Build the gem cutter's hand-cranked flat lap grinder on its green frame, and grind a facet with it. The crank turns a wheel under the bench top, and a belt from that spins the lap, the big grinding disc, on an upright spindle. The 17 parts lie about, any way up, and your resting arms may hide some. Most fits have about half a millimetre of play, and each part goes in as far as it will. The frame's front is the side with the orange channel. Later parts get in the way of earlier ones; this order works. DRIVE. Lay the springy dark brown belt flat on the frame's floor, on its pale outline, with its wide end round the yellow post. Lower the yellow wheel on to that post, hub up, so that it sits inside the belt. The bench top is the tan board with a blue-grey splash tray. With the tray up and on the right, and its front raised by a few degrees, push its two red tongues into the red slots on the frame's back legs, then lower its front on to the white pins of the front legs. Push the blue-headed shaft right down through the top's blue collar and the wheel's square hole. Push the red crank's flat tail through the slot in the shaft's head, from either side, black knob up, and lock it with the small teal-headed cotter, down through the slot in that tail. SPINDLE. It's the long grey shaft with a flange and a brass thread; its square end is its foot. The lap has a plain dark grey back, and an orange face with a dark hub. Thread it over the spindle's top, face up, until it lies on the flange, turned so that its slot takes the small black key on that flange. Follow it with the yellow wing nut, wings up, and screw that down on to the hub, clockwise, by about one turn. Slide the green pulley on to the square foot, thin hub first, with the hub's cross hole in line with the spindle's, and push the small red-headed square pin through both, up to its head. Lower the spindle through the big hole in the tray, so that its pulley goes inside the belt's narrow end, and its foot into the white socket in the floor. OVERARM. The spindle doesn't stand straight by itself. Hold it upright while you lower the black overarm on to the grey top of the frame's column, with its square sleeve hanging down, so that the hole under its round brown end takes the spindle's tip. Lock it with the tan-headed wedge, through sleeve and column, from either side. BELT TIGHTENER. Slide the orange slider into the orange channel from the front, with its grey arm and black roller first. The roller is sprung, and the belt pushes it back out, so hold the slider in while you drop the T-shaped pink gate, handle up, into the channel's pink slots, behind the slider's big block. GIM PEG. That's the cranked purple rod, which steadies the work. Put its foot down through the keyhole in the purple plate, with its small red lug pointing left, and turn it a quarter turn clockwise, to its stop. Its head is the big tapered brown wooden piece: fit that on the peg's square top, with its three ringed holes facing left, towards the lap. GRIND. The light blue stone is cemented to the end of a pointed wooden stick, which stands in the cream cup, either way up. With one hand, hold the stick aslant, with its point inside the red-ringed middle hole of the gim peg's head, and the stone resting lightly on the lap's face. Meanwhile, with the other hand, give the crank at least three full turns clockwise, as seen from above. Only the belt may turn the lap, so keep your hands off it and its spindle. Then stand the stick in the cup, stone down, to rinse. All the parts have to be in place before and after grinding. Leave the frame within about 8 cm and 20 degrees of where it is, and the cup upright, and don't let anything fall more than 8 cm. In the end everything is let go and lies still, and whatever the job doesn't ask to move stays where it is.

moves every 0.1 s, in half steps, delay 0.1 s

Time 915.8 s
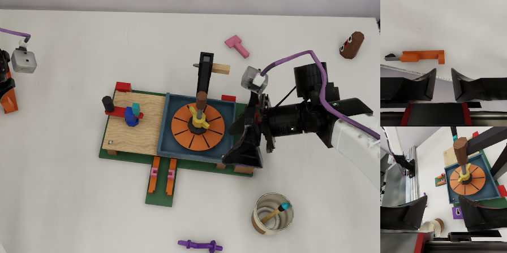C564 R525685335410544498518542589089 L395703367526596509536499407043

R497520476481492507500 L499494504
R498520477481494507500 L499496504
R498522477479494506500 L501496503
R500520478481496504500
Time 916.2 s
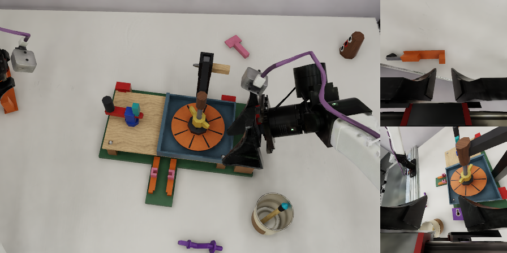C564 R524685334409542496516543589089 L395703367525596510536500407043

R501514484486498503500
R502504489492498502500
R501498496
hold
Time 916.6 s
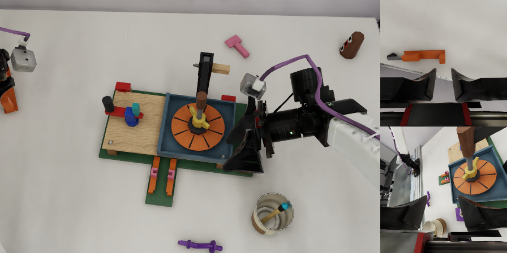C564 R524688331409540491513550585089 L395703368525596510536500407043

R499498504
R498496506
R498498506
R498496506
R498496506
R498496506
R498496506
R498496506
R498496506
R499498504
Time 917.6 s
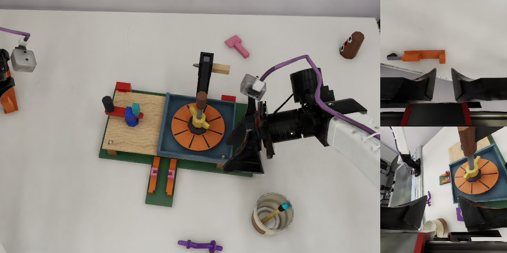C564 R524688331409540491513550585089 L395703368525596510536500407043

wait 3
L507520504502502501500
L510536507
L510544507
L511538509
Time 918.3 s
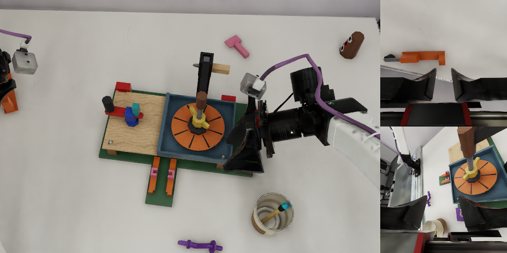C564 R524687331409540491513550585089 L395707367526596508536498407043

L510528514
L509530508
L508524506
L507520504
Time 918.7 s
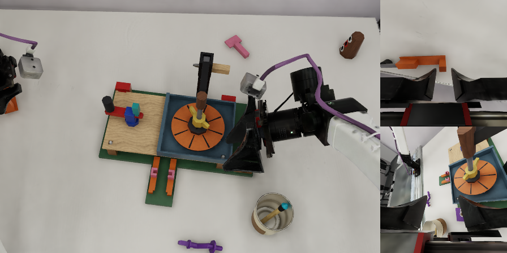C564 R524687331409540491513550586089 L396710368525596509535500406043

L507518504
L508522503
L510526499
L509520501
